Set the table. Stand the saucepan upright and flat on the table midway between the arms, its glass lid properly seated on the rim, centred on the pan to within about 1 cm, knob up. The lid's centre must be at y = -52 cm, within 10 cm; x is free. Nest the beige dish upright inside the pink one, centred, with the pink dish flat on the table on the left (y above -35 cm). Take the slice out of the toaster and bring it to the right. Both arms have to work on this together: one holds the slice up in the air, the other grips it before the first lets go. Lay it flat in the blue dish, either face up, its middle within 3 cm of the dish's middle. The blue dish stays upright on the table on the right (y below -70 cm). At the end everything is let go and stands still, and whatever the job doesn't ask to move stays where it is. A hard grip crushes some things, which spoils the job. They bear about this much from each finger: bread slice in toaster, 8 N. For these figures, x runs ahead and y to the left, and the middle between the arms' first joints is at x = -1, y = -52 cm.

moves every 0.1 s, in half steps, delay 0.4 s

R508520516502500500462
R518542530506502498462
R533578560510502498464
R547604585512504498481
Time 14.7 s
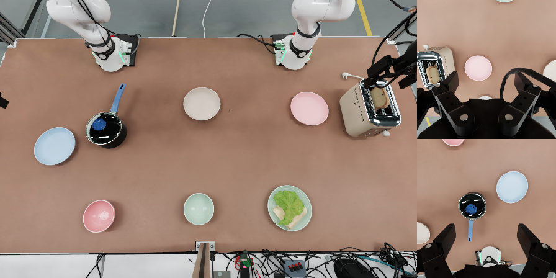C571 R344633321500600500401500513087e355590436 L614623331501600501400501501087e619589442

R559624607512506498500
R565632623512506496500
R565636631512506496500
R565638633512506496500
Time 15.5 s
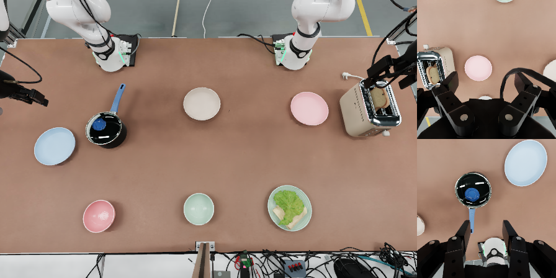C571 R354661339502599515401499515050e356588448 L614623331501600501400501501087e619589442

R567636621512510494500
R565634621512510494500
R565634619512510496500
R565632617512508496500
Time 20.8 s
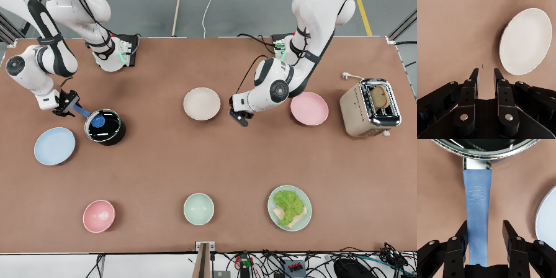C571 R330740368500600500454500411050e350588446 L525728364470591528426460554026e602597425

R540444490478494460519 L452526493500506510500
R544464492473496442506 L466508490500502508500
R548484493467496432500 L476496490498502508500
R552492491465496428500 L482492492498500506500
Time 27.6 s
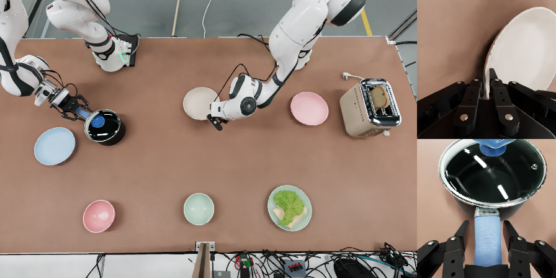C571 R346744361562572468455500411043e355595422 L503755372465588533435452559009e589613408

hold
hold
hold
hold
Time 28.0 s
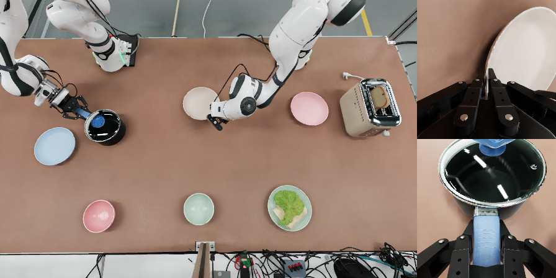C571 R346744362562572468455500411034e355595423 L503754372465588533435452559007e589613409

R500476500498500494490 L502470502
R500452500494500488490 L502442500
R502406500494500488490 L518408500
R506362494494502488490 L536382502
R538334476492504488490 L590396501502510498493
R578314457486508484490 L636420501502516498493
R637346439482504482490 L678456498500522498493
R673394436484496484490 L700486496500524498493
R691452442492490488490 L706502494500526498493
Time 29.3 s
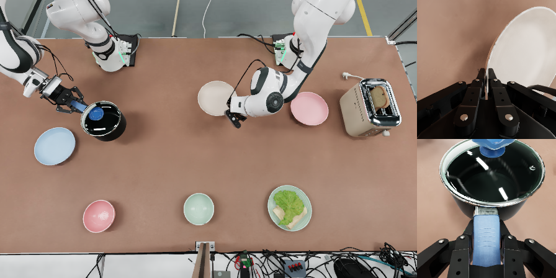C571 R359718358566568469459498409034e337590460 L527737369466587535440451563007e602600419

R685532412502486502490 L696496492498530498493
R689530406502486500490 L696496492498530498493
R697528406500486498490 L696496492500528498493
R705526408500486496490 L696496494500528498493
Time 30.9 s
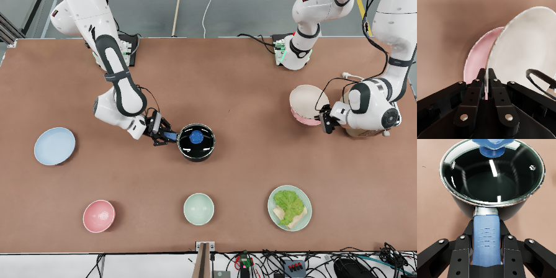C571 R460733330570571490489497401034e393606420 L633739362482589542470454584007e628597421

R544488496506504488490 L522506492506510496493
R538492496504502490490 L520506492506508498493
R528498496504502494490 L514506494504506498493
R516506500 L508506496
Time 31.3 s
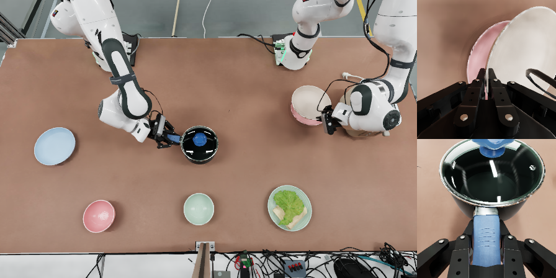C571 R463734328570571490489497401034e396608419 L635740361483589543471454584007e629598419

R506508500 L504502498
R500506502
L498496502
R496496500 L498494504
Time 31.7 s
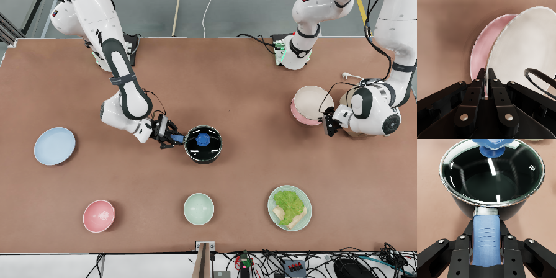C571 R467732327573567491488500401034e396609419 L637741360486588546474452584007e629599417

R496494498 L498494504
R496494500 L498494504
R498494502 L498494504
R500494504 L498494504
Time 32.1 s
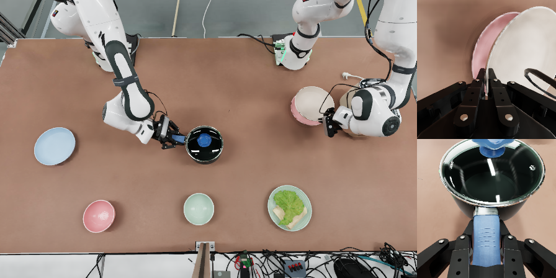C571 R468733328573568491487501401034e398610418 L638742360486587546474451584007e629600416

R500494504 L498494504
R500496504 L498494504
R500496504 L500494504
R498496504 L500496504
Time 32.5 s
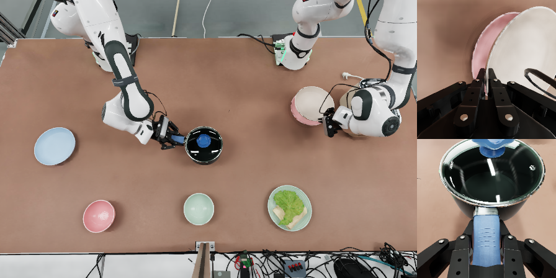C571 R468733327573568491487501401034e398610418 L637742360486587546474451584007e629600416

R498496502 L500498504
R498496502 L498500506
R498496504 L498502506
R498498504 L498502504
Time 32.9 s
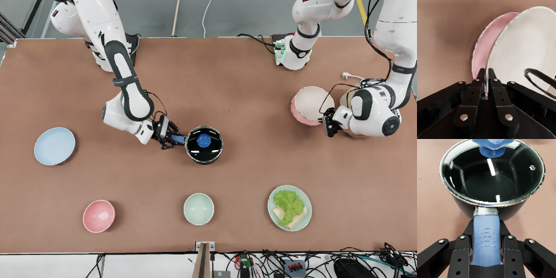C571 R468733327573568491487501401034e398610418 L637741360486588546475452584007e629600416

R498500504
R496502504
R496502504
R496502504
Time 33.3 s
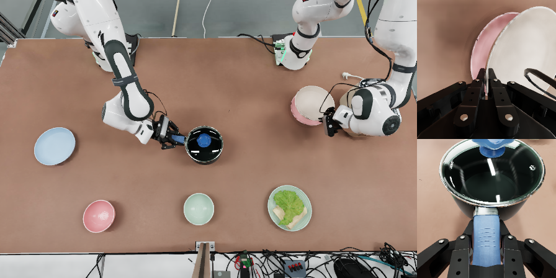C571 R468733327573568491487501401034e397610418 L637741360486587546474452584007e629600417

hold
hold
hold
hold
R500518500 L500514496
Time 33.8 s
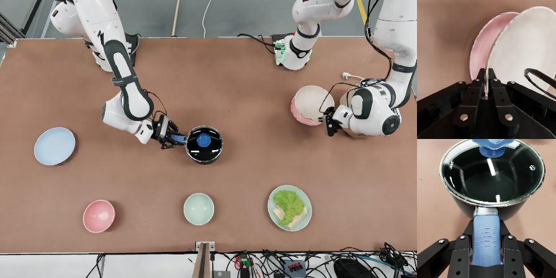C571 R468733327573568491487501401034e397610418 L637741361486587547474451584007e629600417

R500536500 L502528494
R500550500 L500534496
R502560496 L500538496
R504560492 L500540496
R504558488 L500542494
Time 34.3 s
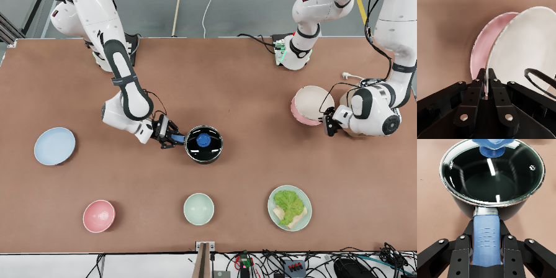C571 R467733328573568491487501401034e397610418 L637741360486588546474452584007e629600417

R506544484 L500538494
R508532480 L500534492
R510522478 L500528492
R510516478 L500524492
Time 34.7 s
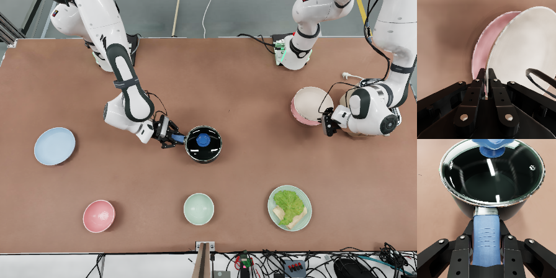C571 R467738330573568492487502401034e399611418 L637743361487588545474453584007e629600416

R510516478 L500522492
R508518480 L500522492
R506520482 L500522492
R504520486 L500524492
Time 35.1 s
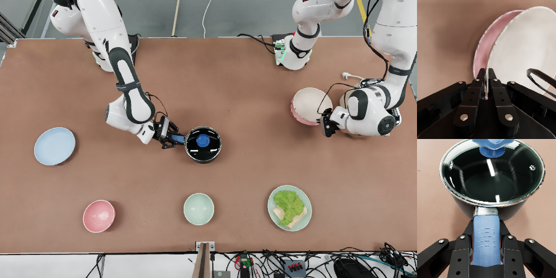C571 R467741330572569492487502401034e400613417 L637746361487588545474453584007e629601415

R502516492 L500522492
R504508498 L500518490
R504502500498498500536 L500510490500500502514
R502500502498498500536 L500502490500500502511
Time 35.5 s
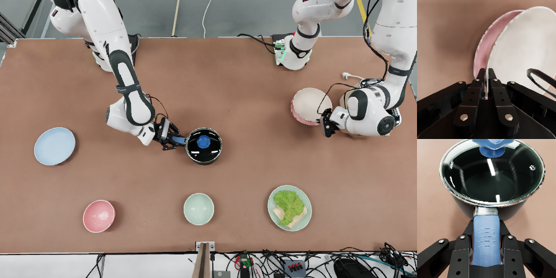C571 R467742328573568491487501401034e400614415 L637746361487588545474453584007e629601414

R500500502500500500536 L500496492498500502511
R494508504500500502526 L500496492
R486518510502500506514 L500498492
R486520514502500506500 L500498492
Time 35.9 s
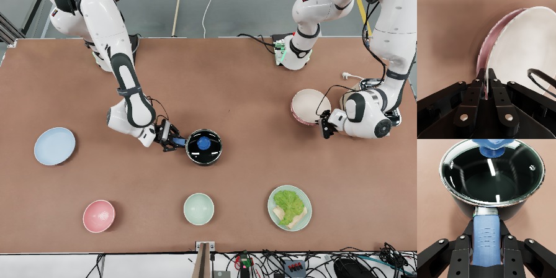C571 R468743327574567491488500401039e401615414 L638749361486588546474452584011e630603412

R486520514502500506500 L500498492
R488518512 L500498494
R492514508 L500498494
R496508504
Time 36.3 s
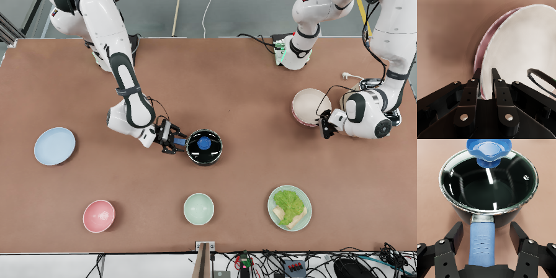C571 R469741326575566491488500401070e401615414 L638749361486588546474452584018e630603412

R498504500
hold
R494480500 L500482498
R490458502 L502464492
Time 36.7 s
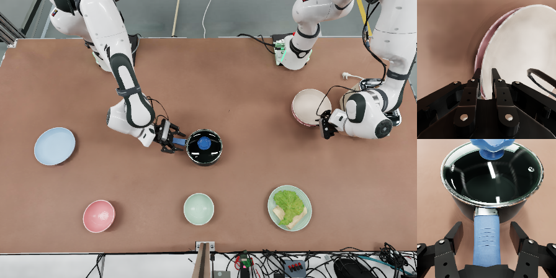C571 R468743327574567491487501401070e401615414 L638749360487588546475452584018e630603412

R484418504 L506438482502498502516
R476384506 L510416480504498502516
R482344508504502498476 L518394490504486500515
R488318512506504498476 L524382502502474500500
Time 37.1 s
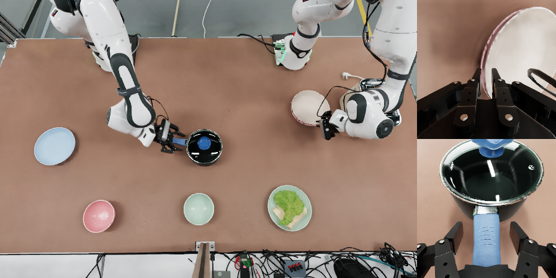C571 R467743327573567491487500401070e400614415 L638748358487589544474454585018e630603412

R502342516526514494477 L536366518502458498500
R514376518546524493494 L542356530502446496500
R524416516564530491500 L546348537502440496500
R532444510574532491500 L544344538502438496500
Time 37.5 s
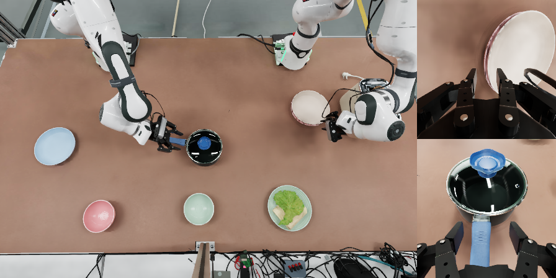C571 R466729325573568491489498401060e395609418 L641740353486589544473454584034e630602414

R542454496576532489500 L544352538502438496500
R550454485576534489500 L546360539502438496500
R554456477576534491500 L552380541502440496500
R558458475576532491500 L558394543502440498500
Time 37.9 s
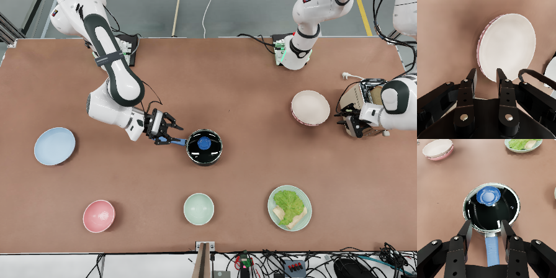C571 R468709327575566496478519404046e387601424 L649721354477589539453455576034e631596424

R562460475578532491500 L566418545502438498500
R566460475578532491500 L572434545502438500500
R568456473578534489500 L576452545502438500500
R570452471576534487500 L578466545502438500500
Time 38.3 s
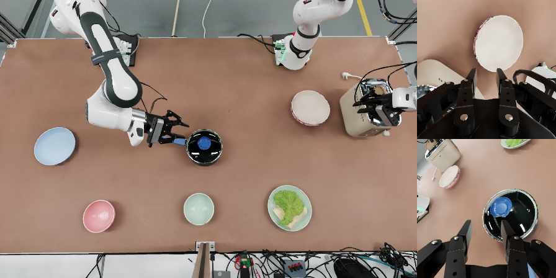C571 R475701327580560505465554424046e387602422 L659702358470591530431458559034e631591436

R572448471576536485500 L580480543502438500500
R572446471578536485500 L584490541502438498500
R572446473578536485500 L580500537500444498500
R572444473578536483500 L576508533500448498500
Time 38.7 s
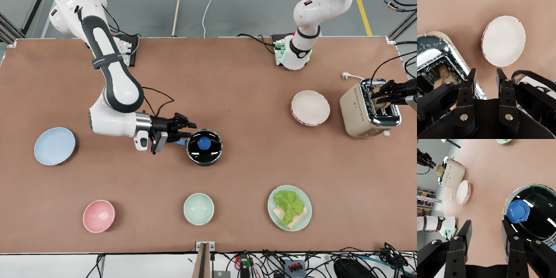C571 R483694325584553512456579456046e390605418 L673694364465592520416460536034e632589443

R570444473578536483500 L558514525500458500500
R570444473578534483500 L544518518500466502500
R568444471576534483500 L520518510502478502500
R568444469576536483500 L504514502502486502500
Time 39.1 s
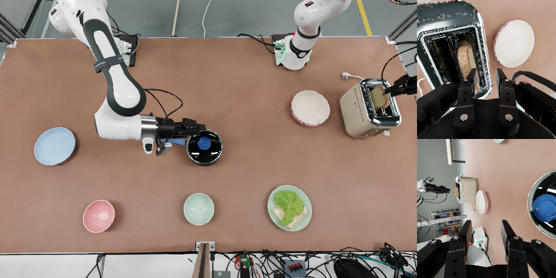C571 R493687323589543513457590497046e392608416 L688694370463592509408462511034e635589445

R562450469568532485500 L492510498502490504500
R556456471562530487500 L488506498502492504500
R544466472548524489500 L488504498502492504500
R536474474538518490500 L488504498502492502500
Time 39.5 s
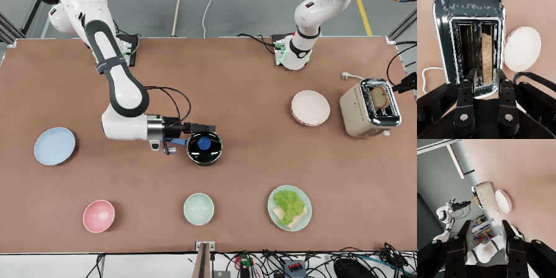C571 R502679322594532511466586538046e393609415 L697695373463593503407463499034e636590446

R524482476524512492500 L490504500502494502500
R518488478516508494500 L490504500
R514492480510506496500 L492502500
R512492480508504496500 L496500500
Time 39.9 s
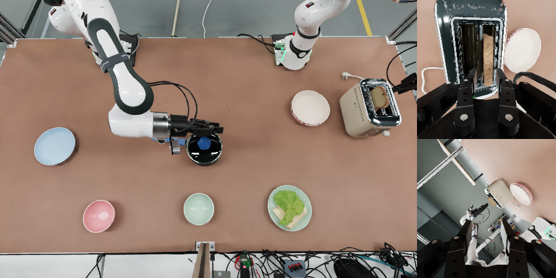C571 R509674320597525505477573564046e394610415 L697695373463593502407463497034e637590445

R514492482508504496500
R514494482506504496500
R512496484506502496500
R508498488
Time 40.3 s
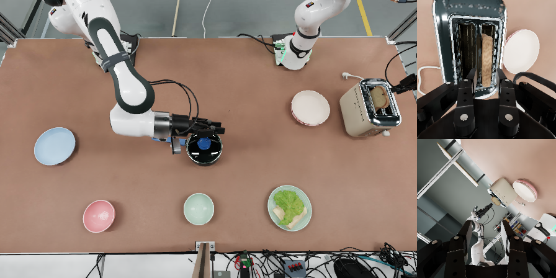C571 R510673320597525504479570569046e394610415 L696696373462592502408462495034e637590445

R504500492
hold
R500496502
R498496506
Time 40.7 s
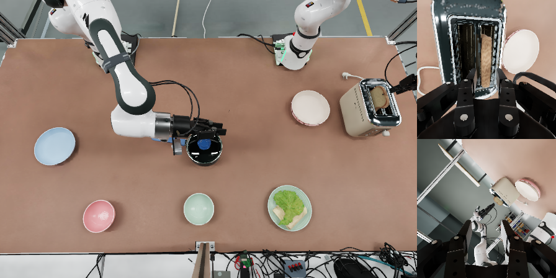C571 R511672318597523503481568571046e395611414 L696696373462592502408462495034e637590445

R498496506
R498496506
R496496506
R496498506
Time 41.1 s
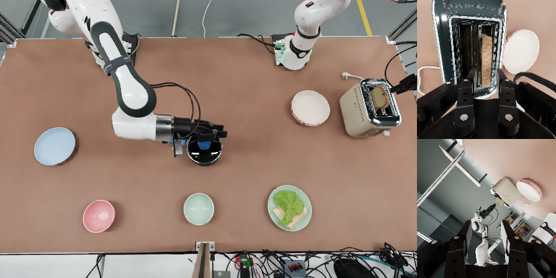C571 R512672317597523503482567572046e395612413 L696696373462592502408462494034e637590445

R496498504
R496498504
R496498504
R496498504
